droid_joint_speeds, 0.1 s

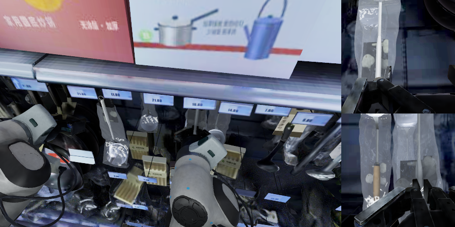R joints -25 -54 63 -166 7 195 43, 460 -79 1099, 94 0 -33, -1 100 0, 11. L joints 28 -71 -25 -170 -68 147 54, 402 327 1136, 85 -4 -53, 4 100 0, 84. Camera -10 -68 1605, 72 11 -69, 16 -99 0

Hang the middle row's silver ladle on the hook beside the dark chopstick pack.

[0.01, 0.00, 0.00, 0.00, 0.01, 0.00, 0.00, 1.00, 0.00, 0.00, 0.00, 0.00, 0.00, 0.00, 0.00, 0.04]
